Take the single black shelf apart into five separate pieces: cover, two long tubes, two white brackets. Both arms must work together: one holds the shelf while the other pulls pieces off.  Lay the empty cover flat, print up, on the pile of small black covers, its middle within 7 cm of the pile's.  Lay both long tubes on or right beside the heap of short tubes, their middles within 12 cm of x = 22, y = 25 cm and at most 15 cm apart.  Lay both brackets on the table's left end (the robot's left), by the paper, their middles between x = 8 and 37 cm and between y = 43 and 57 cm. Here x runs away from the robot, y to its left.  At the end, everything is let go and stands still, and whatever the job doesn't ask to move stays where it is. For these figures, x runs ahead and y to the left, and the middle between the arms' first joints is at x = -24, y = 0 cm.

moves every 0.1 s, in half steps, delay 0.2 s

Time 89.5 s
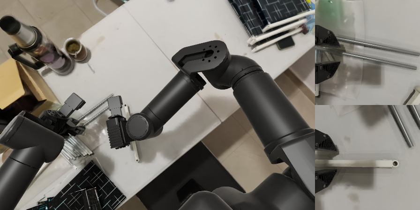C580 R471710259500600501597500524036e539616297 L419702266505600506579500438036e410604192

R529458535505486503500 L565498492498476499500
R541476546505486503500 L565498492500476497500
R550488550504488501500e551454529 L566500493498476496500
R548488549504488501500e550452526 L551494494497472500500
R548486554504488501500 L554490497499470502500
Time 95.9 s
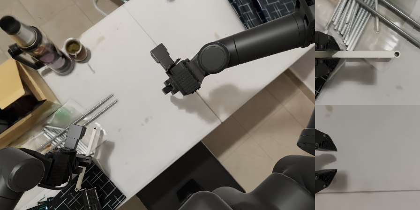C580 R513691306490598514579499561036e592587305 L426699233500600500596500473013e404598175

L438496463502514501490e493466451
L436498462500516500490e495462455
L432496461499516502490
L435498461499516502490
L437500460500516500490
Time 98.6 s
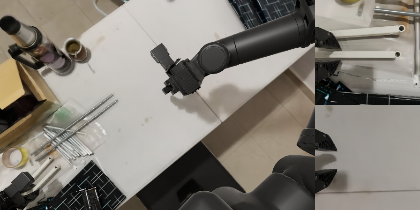C580 R513691306490598514579499561036e592587305 L372710202500600501572500431024e405591143

L497420505
L494420508
L493428510
L495458507
L495484507
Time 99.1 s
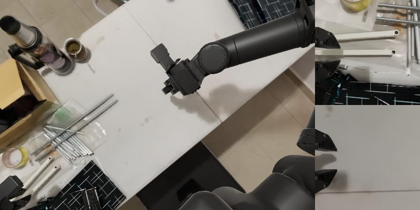C580 R513691306490598514579499561036e592587305 L373694201501600500572499431024e407588136

L499496502
hold
hold
L497498500
L497498500
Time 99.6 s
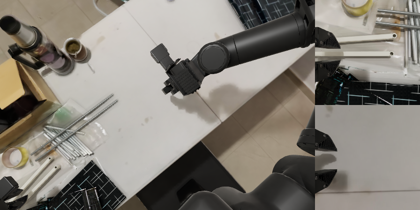C580 R513691306490598514579499561036e592587305 L373691202500600501572500431024e408587134

hold
hold
hold
hold
hold
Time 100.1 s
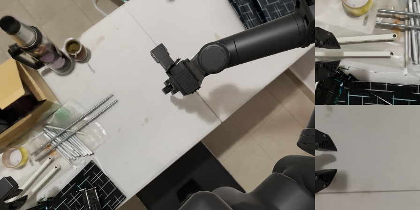C580 R513691306490598514579499561036e592587305 L372691202500600501573500431024e408587134

hold
hold
hold
hold
hold
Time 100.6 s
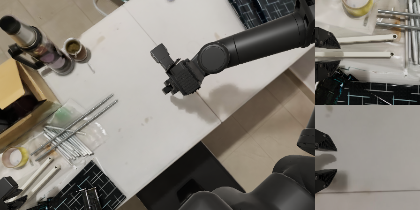C580 R513691306490598514579499561036e592587305 L372691202500600501573501431024e408587134

done
